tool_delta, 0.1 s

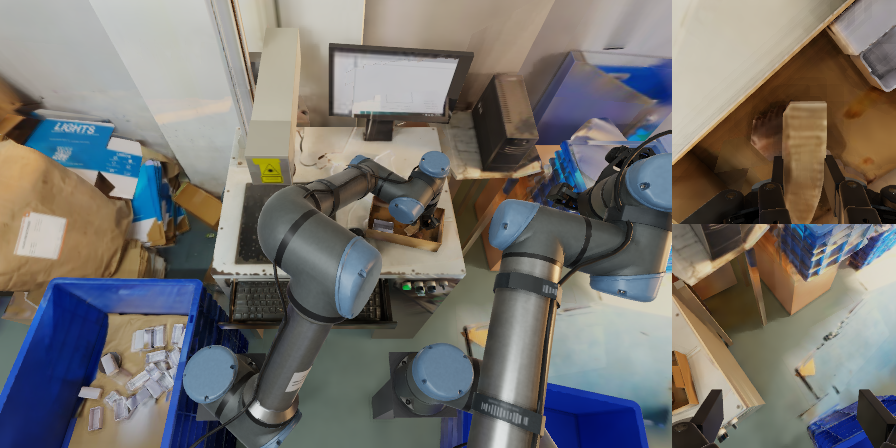R 512 632 404, 28 88 39, 81 1 -59, 88. L 283 1006 602, 7 100 2, -60 3 80, 29. Camera 1048, 1 86 51, 100 -2 0

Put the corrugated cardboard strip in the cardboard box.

R500500500500500500501 L500500504500500500486
